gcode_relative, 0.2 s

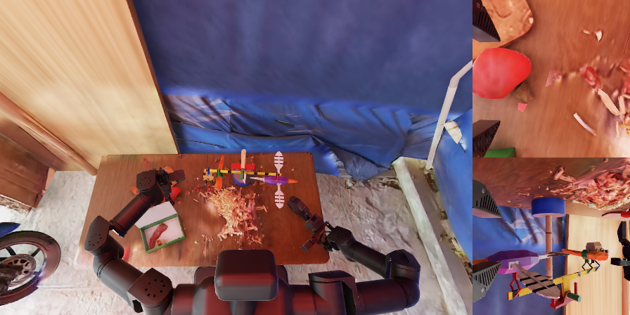R 402 -245 117, 76 65 1, 0 -2 100, 61. L 463 359 39, 1 0 -100, -97 -23 -1, 99. Camera 64 8 1268, 45 1 -90, -1 -100 -1

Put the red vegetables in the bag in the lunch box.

T1 G91 G1 X0.0 Y0.0 Z0.0 A0.0 B0.0 C0.0 S61.9
T2 G91 G1 X0.0 Y-0.6 Z-5.8 A0.0 B0.0 C0.2 S98.6
